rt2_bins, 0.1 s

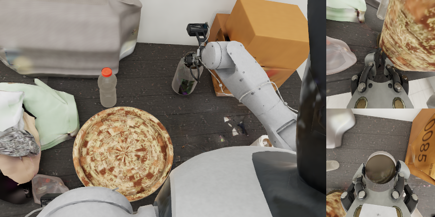R 612 -77 205, 63 8 -77, 14 -99 1, 83. L 181 305 52, 94 -22 -26, -10 -90 42, 0. Camera -1 204 855, 51 -18 -84, -9 -98 16

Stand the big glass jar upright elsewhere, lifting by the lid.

0 128 128 128 128 128 128 164 128 128 128 128 128 128 255
